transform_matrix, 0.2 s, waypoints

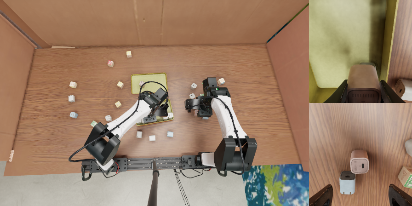R 273 -261 102, 1 1 -100, 100 -4 1, 60. L 251 24 80, -2 5 -100, -99 -11 1, 29. Camera 65 1 932, 29 -1 -96, -4 -100 0
right matrix: 0.041 0.999 0.012 0.273 0.999 -0.041 0.006 -0.261 0.006 0.012 -1.000 0.102; gripper: 0.060
left matrix: 0.108 -0.994 -0.019 0.251 -0.993 -0.109 0.053 0.024 -0.054 0.013 -0.998 0.080; gripper: 0.029

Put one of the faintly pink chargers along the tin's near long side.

right matrix: 0.041 0.999 -0.013 0.272 0.999 -0.041 0.003 -0.262 0.003 -0.013 -1.000 0.097
left matrix: 0.131 -0.991 -0.013 0.256 -0.991 -0.131 0.018 0.015 -0.019 0.010 -1.000 0.088; gripper: 0.019
